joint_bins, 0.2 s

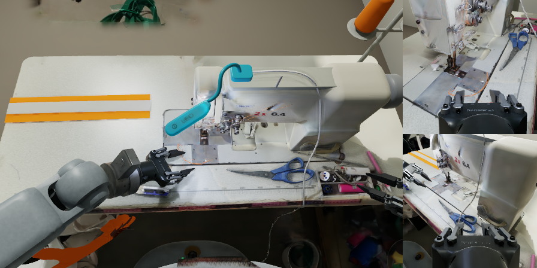R joints -127 57 83 118 24 -12 -66, 241 -375 167, 58 53 -62, 67 -74 0, 36. L joints 70 -40 11 -112 -25 22 16, 348 17 29, 37 -71 -60, -89 -46 0, 52. Camera 99 26 756, 41 -6 -91, -5 -100 5

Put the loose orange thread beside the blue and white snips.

128 128 128 128 128 128 128 91 127 144 124 133 125 114 146 114
